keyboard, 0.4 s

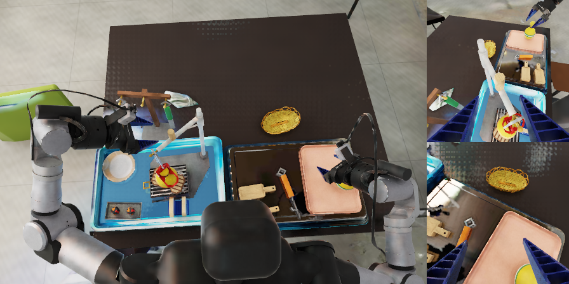R 401 1112 383, -39 71 58, 83 0 56, 80. L -190 873 394, 78 56 27, 33 0 -94, 59. Camera 1356, -1 92 38, 100 1 0

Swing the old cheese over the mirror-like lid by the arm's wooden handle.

L> d7 f6 w3 x6
